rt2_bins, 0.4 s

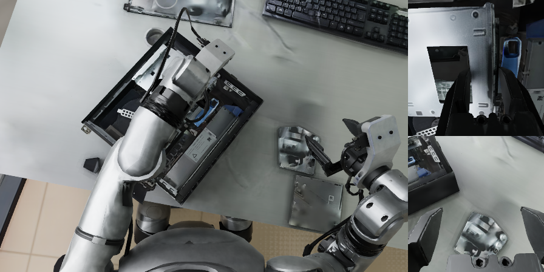R 246 -277 193, 75 31 -58, 38 -93 0, 84. L 344 -21 110, 12 -16 -98, -63 -78 5, 31. Camera 144 4 709, 18 -6 -98, -1 -100 6

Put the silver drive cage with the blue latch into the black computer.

0 128 128 128 128 128 128 0 128 127 113 125 129 128 114
